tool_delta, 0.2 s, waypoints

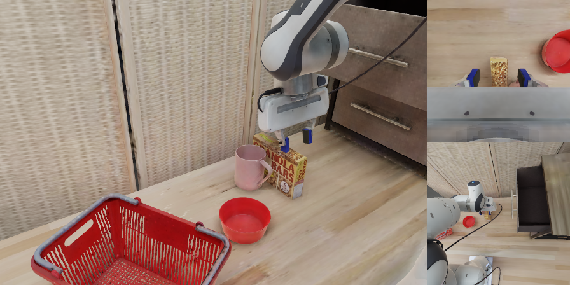R 206 409 703, 14 96 -22, -83 0 -55, 65. Camera 566, 0 51 86, 100 -1 0

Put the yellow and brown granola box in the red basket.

R496500514500499501498
